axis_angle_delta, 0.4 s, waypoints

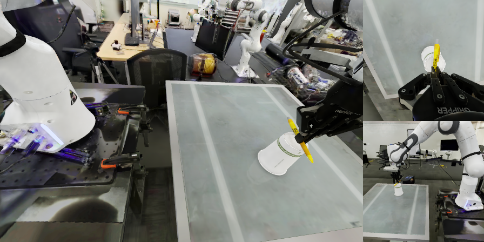R 621 -136 136, -2 2 -100, 98 -20 -2, 9. Camera 272 -320 390, 15 68 -72, 99 -10 11

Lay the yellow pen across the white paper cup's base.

position: 0.2 0.1 -1.0; rotation: -0.66 -0.68 -0.31 1.5; gripper: 0.0
